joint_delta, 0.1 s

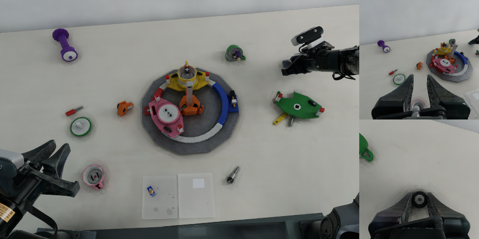R joints -16 129 -77 67 27 -99, 513 -350 17, 60 28 -75, 43 -90 0, 29. L joints -12 19 -17 -2 31 0, 175 246 233, 86 -27 -43, -29 -96 1, 26. Camera 2 0 695, 43 2 -90, -4 -100 -4

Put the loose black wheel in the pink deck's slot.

R505458491419523595471 L517558477452533445502
